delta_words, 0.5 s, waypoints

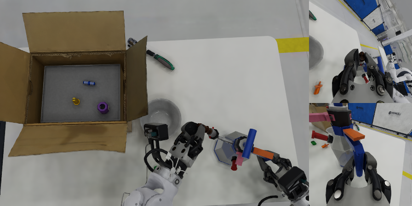R 329 874 59, -61 10 78, 78 -6 62, 17. L 121 762 123, 55 15 82, 53 -82 -20, 15. Camera 970, 0 97 25, 100 0 0

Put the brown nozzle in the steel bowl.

R tipaway 0 close 17 L left 16 up 25 away 6 tipaway 3 tipleft 6 close 2
